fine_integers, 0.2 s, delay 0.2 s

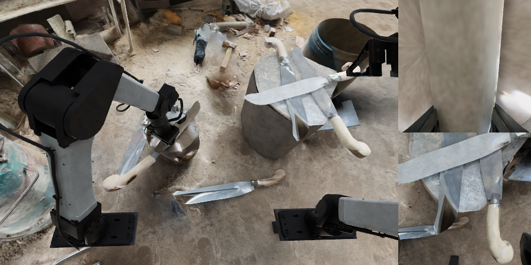R 275 -347 554, 45 1 -89, 0 -100 -1, 98. L 313 138 169, 2 -9 -100, -61 -79 5, 45. Camera -23 45 820, 49 -4 -87, -3 -100 3
27453,-34665,55384,-30436,99,-7306,9820,31310,13763,16921,29041,-9835,770,4476

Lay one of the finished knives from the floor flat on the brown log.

27448,-34659,55390,-30433,99,-7306,9820,31289,13719,16921,29014,-9826,763,5724
